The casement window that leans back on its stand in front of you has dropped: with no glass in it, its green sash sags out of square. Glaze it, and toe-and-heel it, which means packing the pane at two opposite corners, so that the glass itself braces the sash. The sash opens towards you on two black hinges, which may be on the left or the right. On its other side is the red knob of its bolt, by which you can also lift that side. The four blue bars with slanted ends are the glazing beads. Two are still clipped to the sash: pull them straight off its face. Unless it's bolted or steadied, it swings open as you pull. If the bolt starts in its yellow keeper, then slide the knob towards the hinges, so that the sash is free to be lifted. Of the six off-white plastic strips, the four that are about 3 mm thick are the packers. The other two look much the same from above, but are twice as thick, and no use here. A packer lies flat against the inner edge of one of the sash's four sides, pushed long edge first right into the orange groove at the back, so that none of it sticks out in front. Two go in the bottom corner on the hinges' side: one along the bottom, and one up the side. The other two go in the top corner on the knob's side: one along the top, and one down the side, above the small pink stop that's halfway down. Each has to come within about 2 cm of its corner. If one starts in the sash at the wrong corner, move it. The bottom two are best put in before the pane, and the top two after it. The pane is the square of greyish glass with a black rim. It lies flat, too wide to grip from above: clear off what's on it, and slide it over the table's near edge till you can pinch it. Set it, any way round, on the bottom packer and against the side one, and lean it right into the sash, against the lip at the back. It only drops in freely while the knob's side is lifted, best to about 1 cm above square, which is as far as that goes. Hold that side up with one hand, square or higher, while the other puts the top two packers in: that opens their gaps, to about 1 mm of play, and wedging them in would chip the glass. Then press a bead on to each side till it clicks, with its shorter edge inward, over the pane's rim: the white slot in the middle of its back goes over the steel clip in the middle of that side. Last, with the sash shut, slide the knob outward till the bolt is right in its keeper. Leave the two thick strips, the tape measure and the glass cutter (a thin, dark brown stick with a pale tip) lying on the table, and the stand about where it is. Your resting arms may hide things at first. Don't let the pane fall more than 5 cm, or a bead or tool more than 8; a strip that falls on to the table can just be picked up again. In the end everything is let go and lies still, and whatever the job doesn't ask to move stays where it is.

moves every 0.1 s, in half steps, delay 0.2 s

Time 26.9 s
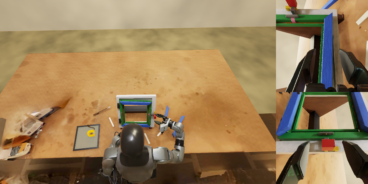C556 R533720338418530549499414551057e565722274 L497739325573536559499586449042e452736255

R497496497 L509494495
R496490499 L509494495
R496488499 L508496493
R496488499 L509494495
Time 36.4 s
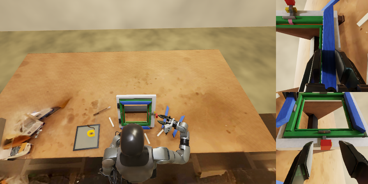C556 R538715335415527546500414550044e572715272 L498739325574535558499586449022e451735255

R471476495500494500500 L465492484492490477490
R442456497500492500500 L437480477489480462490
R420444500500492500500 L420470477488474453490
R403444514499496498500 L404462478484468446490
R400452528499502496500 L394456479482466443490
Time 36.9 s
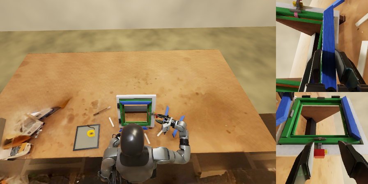C556 R532709335414526544498413550041e572713274 L491738322574528562516581444022e449732249

R406464541496508495500 L387456484478462442490
R414474544496514493500 L384456489477458445490
R424482545494518494500 L383460498473456446490
R431486545494522494500 L384466506470454449490
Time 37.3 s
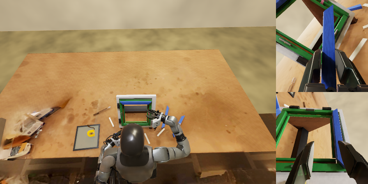C556 R514698339414527544497412548041e573709283 L474733317566514574553562441022e445722238

R443492543494524494500 L390480519465452453490
R451494542496524493500 L397488527462452456490
R466500537496522493500 L410506539457448462490
R476502534498520494500 L418520545455446467490
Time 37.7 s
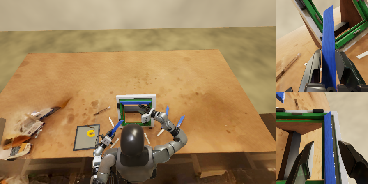C556 R499693346420530552500413549041e569703298 L453728319544513589585526454022e442715234

R489504523499514496500 L435536545456448475490
R497502516502508499500 L443546543455448479490
R501496510 L456552532458452487490
R500492506 L464554523461454492490e462512551
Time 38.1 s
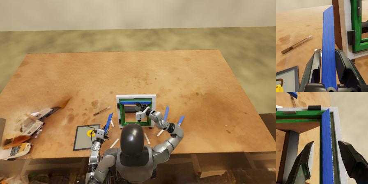C556 R496694349425534557501414552041e565700304 L442731326522528594597502476022e436715238

R500492506 L471552514463458498490e469512551
R500492506 L477552512465462497490
R500492506 L477552508466462499490
R500492506 L478554503465462502490
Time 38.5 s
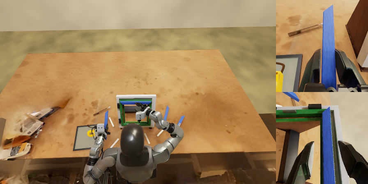C556 R496694350426534558501414552041e565700304 L438739332500546589600494503022e430718248

R500490506 L482550498465468503490
R500490506 L484546497470472504490
R500490506 L487554494480482503490
R500492506 L490562495490490501490
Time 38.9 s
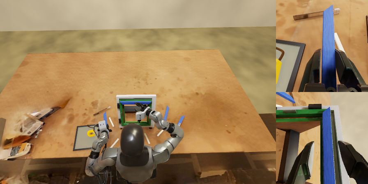C556 R496694350426534558501414552041e565700304 L436748333481564575596497526022e429724258

R500492506 L487552498498496505490
R499492504 L484534503502498506490
R499492504 L487514505502498506490
R499494504 L488506502
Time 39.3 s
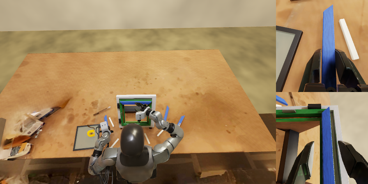C556 R496694350426533558501414551041e565700304 L436757332480568571596498529022e431727259

R499494504 L489504498
R499494504 L489504498
R499494504 L489504498
R499494504 L489504499
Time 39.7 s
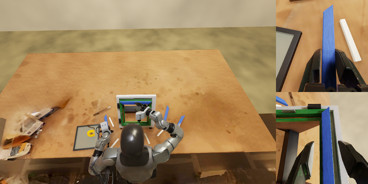C556 R496694350426533558501414551041e565700304 L436757333480567572596498529022e432727259

R499494503 L489504498
R499494503 L489504498
R499494503 L489504498
R499496503 L489504498
R501496502 L489504498
R501498504 L489504498
